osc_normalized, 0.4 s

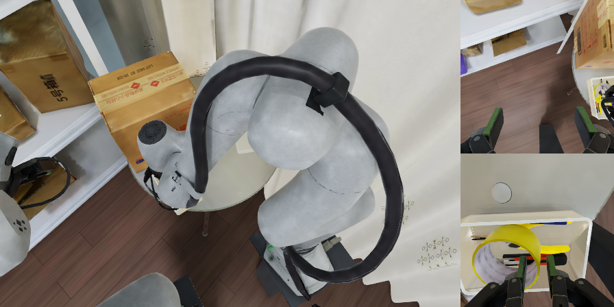R 322 2 62, -1 0 -100, -100 -8 1, 30. L 346 280 407, 49 0 -87, 1 -100 1, 90. Camera -84 33 988, 41 -24 -88, -50 -87 0

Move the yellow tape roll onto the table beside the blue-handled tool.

[-0.001, 0.001, 0.006, 0.003, -0.007, 0.000, 0.99, 0.000, 0.000, 0.000, 0.000, 0.000, 0.000, -0.99]
